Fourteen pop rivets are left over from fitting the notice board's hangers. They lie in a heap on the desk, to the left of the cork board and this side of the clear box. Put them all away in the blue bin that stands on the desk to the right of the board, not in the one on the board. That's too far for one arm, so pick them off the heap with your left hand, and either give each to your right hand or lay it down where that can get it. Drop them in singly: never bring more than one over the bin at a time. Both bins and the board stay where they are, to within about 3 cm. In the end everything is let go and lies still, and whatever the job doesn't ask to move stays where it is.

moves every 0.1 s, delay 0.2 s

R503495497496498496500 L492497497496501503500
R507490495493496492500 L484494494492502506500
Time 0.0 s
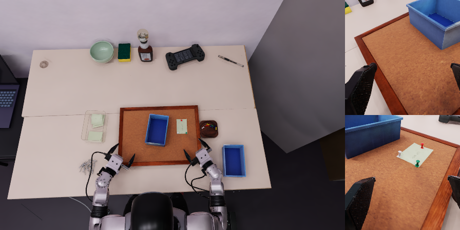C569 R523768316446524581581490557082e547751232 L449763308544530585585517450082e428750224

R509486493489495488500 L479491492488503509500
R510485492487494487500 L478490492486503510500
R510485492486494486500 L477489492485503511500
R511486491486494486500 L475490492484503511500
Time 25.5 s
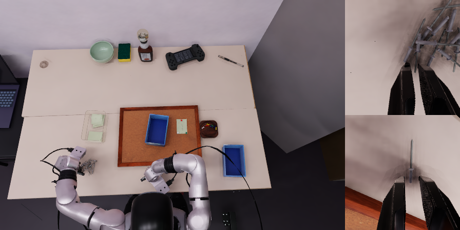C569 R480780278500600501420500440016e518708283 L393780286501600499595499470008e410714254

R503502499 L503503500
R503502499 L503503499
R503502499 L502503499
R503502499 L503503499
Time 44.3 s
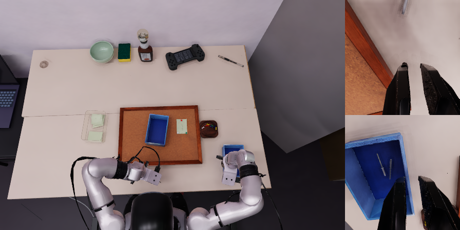C569 R557762289500600500401500515015e563694254 L465771280500600500469500405014e436694276

R459501495500487500500 L468498498498488500500
R459502494500488500500 L468498501499488500500
R459503494500488500500 L468499501499488499500
R459504494500488500500 L468499501500488499500
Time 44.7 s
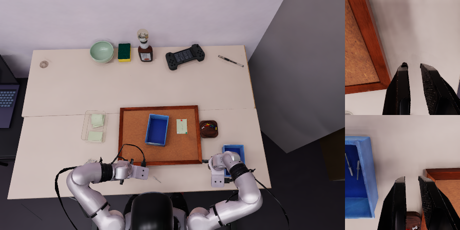C569 R542762286501600500400501494015e561693257 L450769281499600499493499400014e424693268

R459504495500488500500 L467500503500488500500
R459504495500488500500 L467500504500488500500
R461504494500489501500 L467500504500488500500
R461504494500489501500 L467500504500488500500
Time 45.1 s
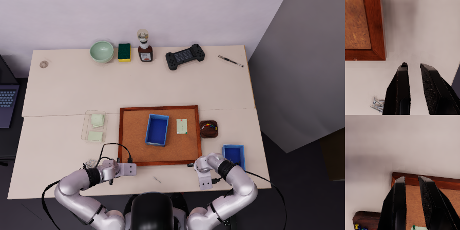C569 R527763285501600500402501478015e556693264 L437769281500600498511498401014e417692260

R461504494500489500500 L466500504500488500500
R461504495500489500500 L467499505500488500500
R462504495500488500500 L467499505500485500500
R462504495500485501500 L467500505500482500500
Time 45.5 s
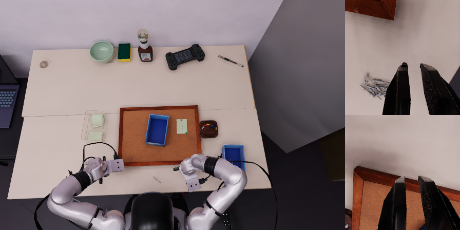C569 R514765283501600500406501465015e549693271 L426769282500600499526499403014e413693254

R462504495500484501500 L465500504500480499500
R462504497501484501500 L466500504499479499500
R475502499501490501500 L479500503500487499500
R478502500501491500500 L482501503500488499500
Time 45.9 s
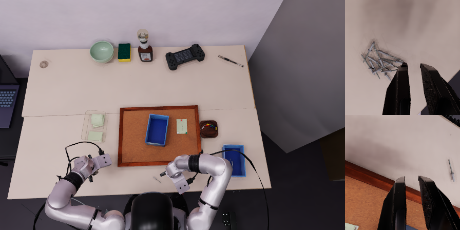C569 R500767280501600500415500447015e537694278 L413768284499600499547499412014e411694250

R478502499500491500500 L484501503500489499500
R476502498500490500500 L480500503500487499500
R485500500500494501500 L488500503500492499500
R488500500500495501500 L491500503500494499500
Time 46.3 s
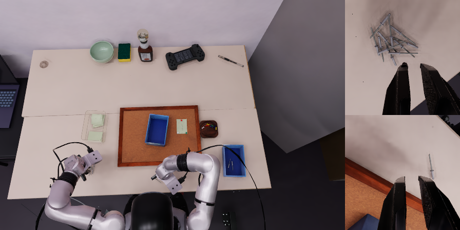C569 R492768279501600500423501436015e528696281 L405768284499600499561499421014e411695250

R488500500501495500500 L492501502500495499500
R487500500501495500500 L492501502500495499500
R489500501501496500500 L494501503500496499500
R491500501501497500500 L495500503500497499500
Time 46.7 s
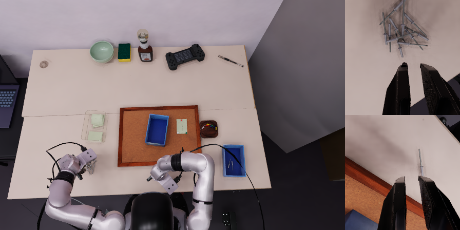C569 R487768278500600500427500431015e524697282 L401768285500600499568499427014e411695251

R491500500501497500500 L495500503500497499500
R491499500500497500500 L495501503500497499500
R492499501500497501500 L495501502
R495499501 L498501502
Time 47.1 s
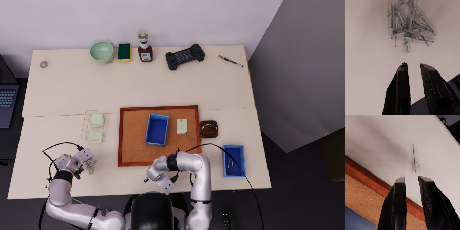C569 R484769278501600500430501429015e520697282 L398768285500600498571499430014e411696251

R497499501 L501501502
R498500501 L502501502
L503501502
R499500501 L503501501
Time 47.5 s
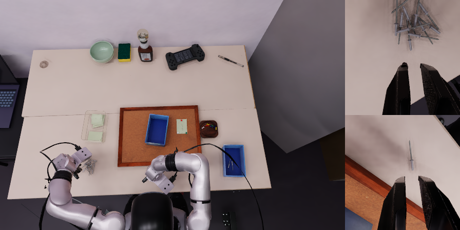C569 R483768277500600499431500428015e519697282 L397768285500600499572499431013e411696252

R499500502 L503501501
R499499502 L502501501
hold
hold
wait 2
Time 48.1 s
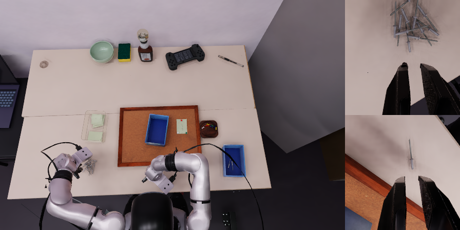C569 R482768278500600500431500427015e519698282 L397768286501600498572498431013e411697253

R497511500500495499500 L500511500500494500500
R494521500500490499500 L499521499500489500500
R494528501500490500500 L499526500501486501500
R498528504501492499500 L498524502502486501500
R501522504501496499500 L498519501501491500500
R502517503 L498514501501495500500
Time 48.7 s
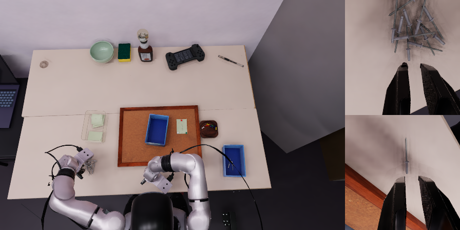C569 R480775277500600499439499421015e515702282 L398776285501600498579498439013e412700255

R503511502 L498507502
R502507501 L498504502
R503504501 L498503501
R503504501 L499503500
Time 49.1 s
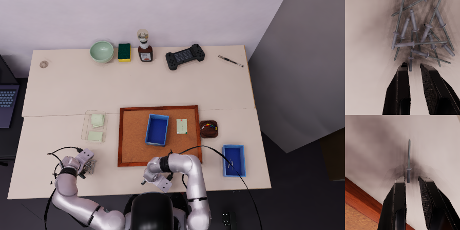C569 R479780278500600499442500419015e514706282 L398780285502600498583498445013e412703257

R502504501501501500484 L499503500501501501487
R502503501501501500484 L499502500501501501487
R504500502 L497498500
R505496502 L497494500
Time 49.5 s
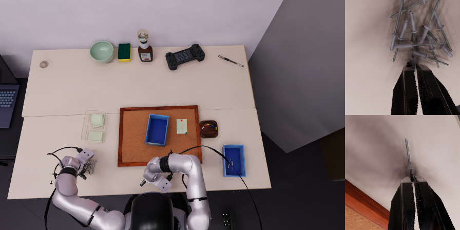C569 R479780277499600499442498419003e514706282 L398780285503600498584496445004e412703257

R505485501 L498483498
R503476499 L496474497
R501470496 L496470495498508502497
R501469495 L498470494497516502497
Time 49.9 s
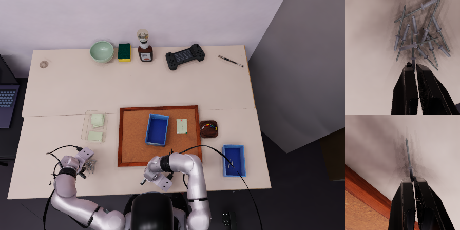C569 R480777279499600502441501419003e514703282 L398776287502600501583499444004e412701256

R501480495 L497481494497513502497
R501492495 L498493495498507501497
R501499496 L499500496
R501500498 L499500498
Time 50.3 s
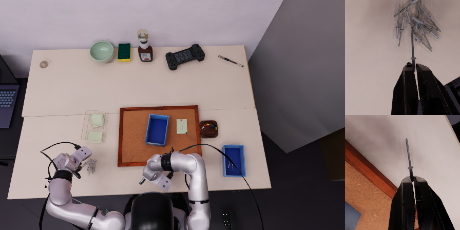C569 R480768279500600502442501419003e516697281 L398767286501600500576499435004e411696252

hold
hold
hold
hold
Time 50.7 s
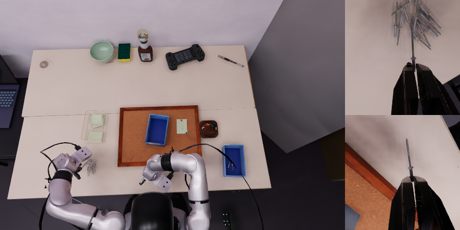C569 R480768278500600501442500419003e516696281 L398767285501600499575499434004e411696252

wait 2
R514499502500505500497 L514500499500506500497
R528498504500510500497 L527501498500512500497
R538498505499514499497 L536502495500518500497
R539499504499515499497 L538503494499521501497
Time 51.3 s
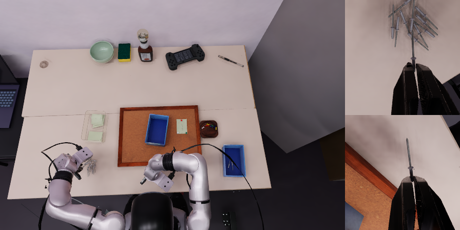C569 R482767279499600501438500422003e519696281 L400767285501600499572499430004e411695251

R540499504499517499497 L539503494499523501497
R540499503499517499497 L539502495499523501497
R540499503499515499497 L540502496500521500497
R540500503499512499497 L541501496500518500497
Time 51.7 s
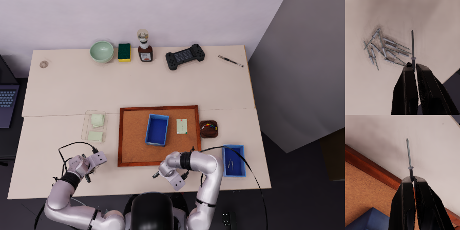C569 R497765282499600501423500436003e533694279 L413768284501600499553498415004e411694250

R540500504500510498497 L541501496500516500497
R541500504499510498497 L542501495500515500497
R541499504499510499497 L541501495500515500497
R541499505499510499497 L541501495500515500497
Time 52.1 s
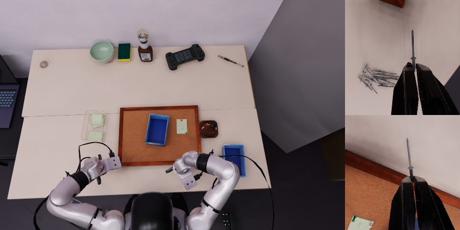C569 R512764285499600501411500453003e547693273 L428768282500600499530499405004e414693255

R542499506500510498497 L541501495499515499497
R542499507500510498497 L541501494499515499497
R542498507500510498497 L540501493499514499497
R542498507499511498497 L540502493499514500497
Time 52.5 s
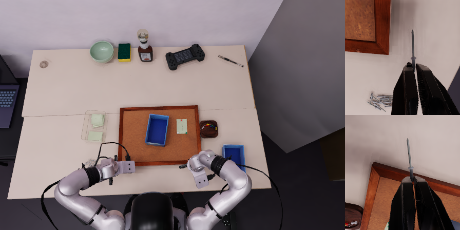C569 R525763287499600500406499465003e554692266 L441769282500600499513499401004e419692262

R542498506499511498497 L539502493499514500497
R542498507499511498497 L539502493499514500497
R543500506499513499497 L538503494499516499497
R544501506499516498497 L538504495500518499497
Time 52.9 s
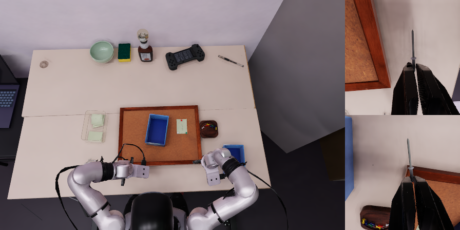C569 R539762289499600501402499479003e559693260 L455769280499600499493499400004e428693271

R544501507500518498497 L538505495500520499497
R544501507500518498497 L539505496500521499497
R545501506499518499497 L539505498500522499497
R545501506499519498497 L540505498501522499497
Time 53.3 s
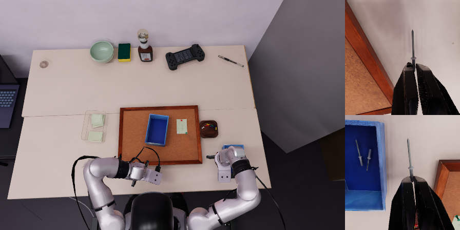C569 R555762292499600501400499502003e561694259 L470771278498600498466497406004e442695278

R544503506499519498497 L538509499501522499497
R543506506499519498497 L536513499501522499497
R536517503499519497497 L524515501501522499497
R528525501499519497497 L513516501500522499497
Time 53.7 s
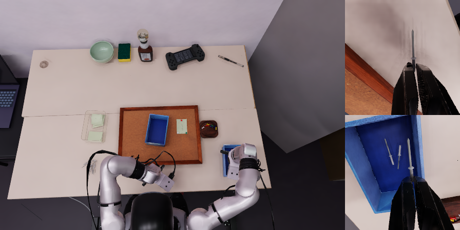C569 R566763295498600500402498521003e560697261 L482774277498600498444497417004e452697280

R515524501501518498497 L505512501500520499497
R508519503502516498497 L502508499500519500497
R505509502501510499514 L500504499500512500514
R504503502500505499513 L500501499500506500506
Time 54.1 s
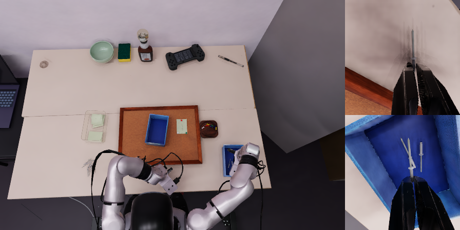C569 R574772295500600499410500544003e558703265 L487779278499600499423499436004e458699280

R504488500500496498509 L498493500500504500500
R504477497499491498500 L496485500500504500500
R498476493498486498500 L483482501499505500500
R493481489496486497500 L472483501499506500500
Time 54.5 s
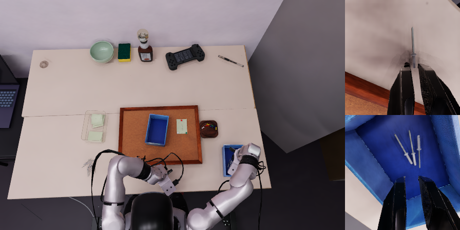C569 R573768298498600503409497542015e558702265 L486777279499600500419499441008e456697280

R490487489497487498500 L469487500499506500500
R479494490497487498500 L468492498498507501500
R470499490498487498500 L466495499498506501500
R461501491499487499500 L464495501499506501500
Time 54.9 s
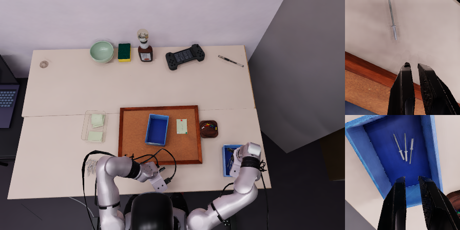C569 R570762295499600501404499529015e560697261 L477772280500600500417500444008e448691278

R458502492499487500500 L464496500499507501500
R458503490499487500500 L463497500499507501500
R460503490499487500500 L463498500499506501500e465501484
R460503490499487500500 L463499501498506501500e464505482
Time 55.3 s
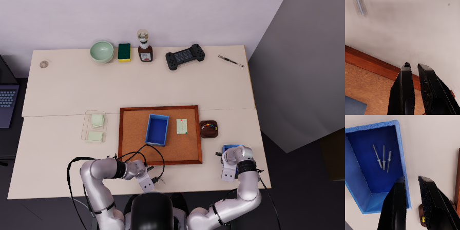C569 R557761292501600501401500514015e561694258 L465770282500600500414500449008e437688274

R460504491499487500500 L464500501499507501500
R459504491499488500500 L464500503499508501500
R459505492500488500500 L463501502499507501500
R459505492500488500500 L463501503499506501500e476509480
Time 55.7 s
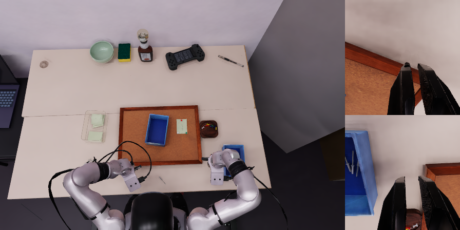C569 R543762289500600500400500497015e560693258 L452769283500600499411500454008e425688267

R459504493500487500500 L464501502499506501500e477512480
R460504492500488500500 L465499504499506500500
R460505492500488500500 L466498506500507500500
R460505491500488500500 L465499505499506500500
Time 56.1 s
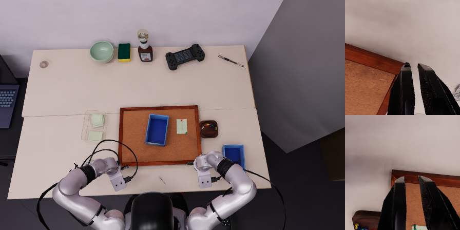C569 R528764286501600500402501481015e556693264 L438769284500600499409499459008e417691260

R460505492500488500500 L464501503498506500500
R460505492500489501500 L463501503498505500500e492510493
R461505493500489501500 L463500503499504500500e493511495
R462504493500489501500e467500518 L470497506501505500500
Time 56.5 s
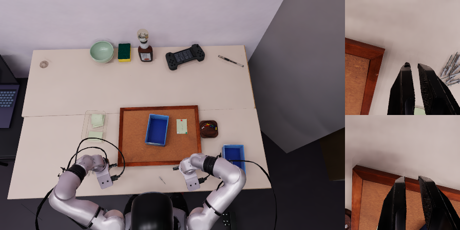C569 R514765283501600500406501465015e548693272 L426768286500600499406499465008e415692257

R464504494500490500500e467500515 L477496508501505500500
R470503496501492500500 L481499503500504500500
R476502497501494501500 L485500502499503500500
R484501498501496501500 L492500502
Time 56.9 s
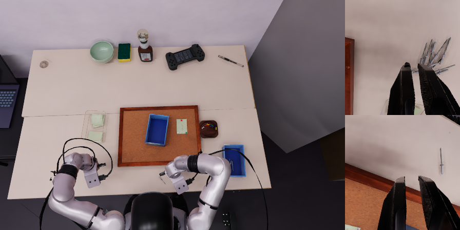C569 R500767280501600499413500451015e537693278 L415768287499600499405499470008e413694255

R487501499500496500500 L490501501499501500500
R488502499500496500500 L491501502500502499500
R488502499500496500500 L490501501
R490501499500497500500 L492500501
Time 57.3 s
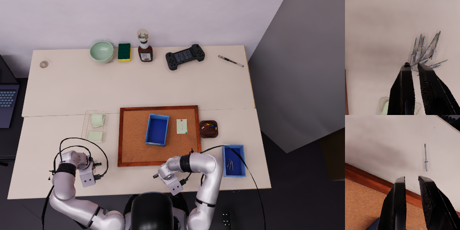C569 R494768279500600500416500446015e531694280 L411768288500600498404499473008e414695257

R491501499500497500500 L493500501
R491501499500497500500 L493501501500501500500
R491501498500497500500 L493501501
R492501499500497500500 L494501501500502500500
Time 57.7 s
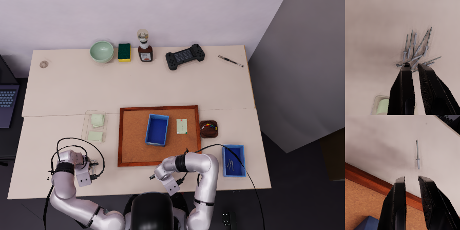C569 R491768278500600500418500443015e527695281 L408768288500600499403499474008e414695257

R495500500 L496501501
R498500500
hold
hold
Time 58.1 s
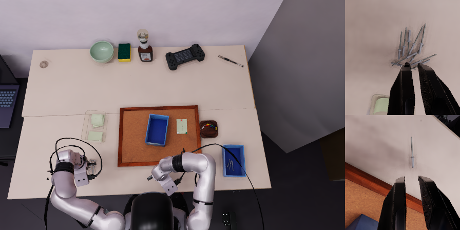C569 R489768278500600500420500440015e525695281 L405768289499600499403499476008e414696258

hold
hold
hold
hold
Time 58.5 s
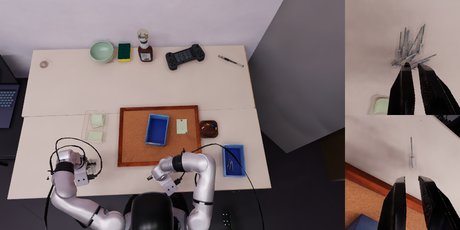C569 R489768278500600500420500440015e525695281 L405768289499600499403499476008e414696258

L495503500500504499500
L490505499500508499500
R497511500500496500500 L487511499500509501500
R495521500501493500500 L488516500500508502500
R496527502501492500500 L493521501500505501500
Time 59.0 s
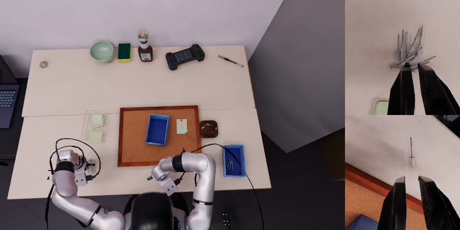C569 R488769278500600499420500440015e524696282 L404770288501600498402501481008e414697259

R499527504502495500500 L494522501
R500522504501497499500 L496518501
R501517504 L497513502
R502510504 L498507502
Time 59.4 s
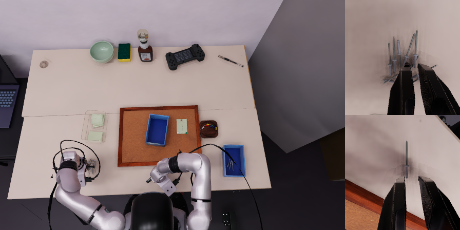C569 R486777277500600499425499434015e521702283 L402777288501600497401500487008e415701261

R503507502 L498504501
R503504502 L498501501
R503504501 L498501500
R503504501501501499484 L498500499501500501492
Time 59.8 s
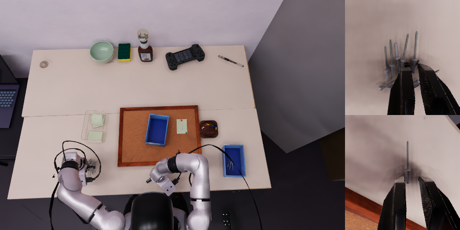C569 R486780277500600499426499433015e520704283 L402780288500600498401500487008e415703262

R503503501501501499484 L498500499500500501492
R506500503 L500497498
R506496503 L500494499
R505485502 L500483499
